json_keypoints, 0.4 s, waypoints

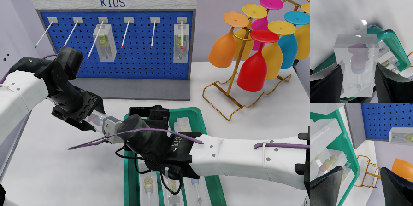R 292 31 195, 88 26 -41, 46 -19 87, 58. L 299 201 183, 28 -8 -96, 84 -45 28, 48. Camera -122 -4 751, 65 5 -76, 2 -100 -4
{"right": {"points": [187.1, 0.0, 243.9, 274.3, 38.4, 161.2, 310.3, 23.5, 229.1]}, "left": {"points": [265.6, 210.3, 297.7, 327.7, 185.3, 192.4, 270.4, 216.0, 173.2]}}

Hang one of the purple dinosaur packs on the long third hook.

{"right": {"points": [188.2, 5.8, 259.0, 257.5, 46.8, 161.7, 305.2, 9.5, 211.6]}, "left": {"points": [247.3, 200.7, 298.5, 334.9, 193.5, 212.3, 298.8, 228.2, 190.2]}}
